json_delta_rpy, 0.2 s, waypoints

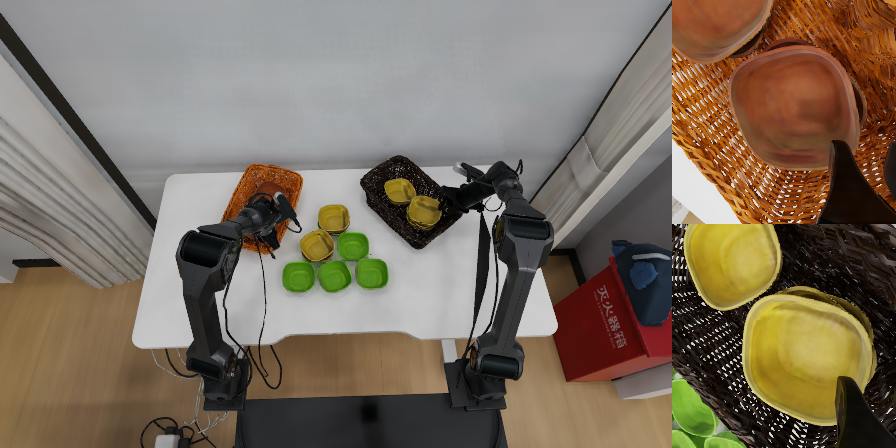R 465 -286 121, 16 41 -90, -17 -88 -44, 24. L 392 252 109, 28 20 -94, -76 -55 -35, 24. Camera -188 31 1152, 50 1 -87, 0 -100 -1

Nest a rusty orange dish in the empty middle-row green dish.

{"right": {"position": {"x": 0.0, "y": -0.1, "z": 0.1}}, "left": {"position": {"x": -3.8, "y": 2.0, "z": -3.2}, "rotation": {"roll": 0.2, "pitch": 0.7, "yaw": 0.3}, "grip": 0.26}}
